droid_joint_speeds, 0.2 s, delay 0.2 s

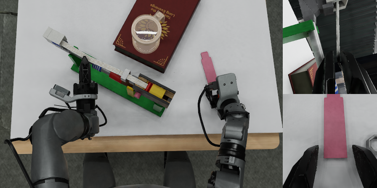R joints -13 -13 -16 25 -9 27 29, 315 -240 15, 70 14 -70, 19 -98 -1, 45. L joints -72 20 -140 21 108 -36 -88, 373 129 135, 100 1 8, -8 -24 97, 9. Camera 125 -11 952, 18 -1 -98, -4 -100 0

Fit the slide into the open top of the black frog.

[-0.01, 0.00, 0.01, -0.02, -0.01, 0.04, -0.01, 0.98, 0.00, 0.00, 0.00, 0.00, 0.00, 0.00, 0.00, 0.90]
